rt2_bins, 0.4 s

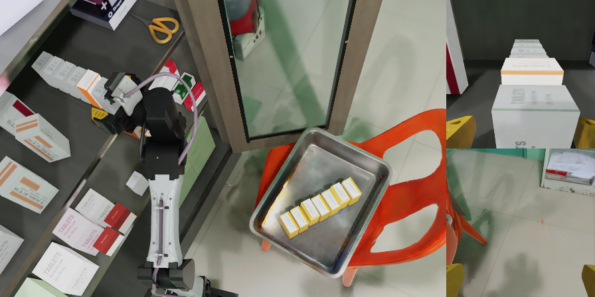R 279 -503 320, 84 1 -55, 2 -100 1, 94. L 357 450 524, 25 97 -2, 97 -25 0, 72. Camera -3 -1 1289, 35 20 -92, 23 -96 -12

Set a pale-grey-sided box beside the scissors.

0 128 128 128 128 128 128 0 128 126 127 128 129 129 183
